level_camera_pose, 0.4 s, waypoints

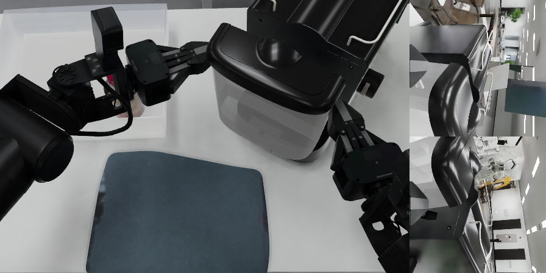R 164 605 317, -28 9 96, 96 10 27, 0. L -20 606 424, 91 11 40, 41 -8 -91, 0. Camera 843, -4 90 42, 100 4 0
R541651329472509596596510527000 L495651356591511540541492409000

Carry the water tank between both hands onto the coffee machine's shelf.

R544650333470507595595511530000 L507650358593509535536492407000
